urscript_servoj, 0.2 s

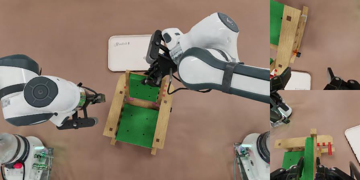R joints 19 -19 39 -139 57 141 -54, 231 -19 312, -7 56 -82, 96 -20 -22, 26. L joints -66 -38 -5 -160 11 131 99, 163 195 268, 24 -8 -97, -7 99 -10, 72. Camera -82 7 1034, 35 2 -94, -1 -100 -2
servoj([0.3240, -0.3383, 0.6804, -2.4301, 0.9869, 2.4636, -0.9461]) # right
rq_move(176) # right
servoj([-1.1475, -0.6648, -0.0940, -2.7909, 0.1924, 2.2915, 1.7231]) # left
rq_move(38) # left

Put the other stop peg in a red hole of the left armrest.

servoj([0.2963, -0.1453, 0.5976, -2.3200, 1.0459, 2.3260, -1.0334]) # right
rq_move(254) # right
servoj([-1.2001, -0.6934, -0.1983, -2.8322, 0.2218, 2.3024, 1.6591]) # left
rq_move(35) # left
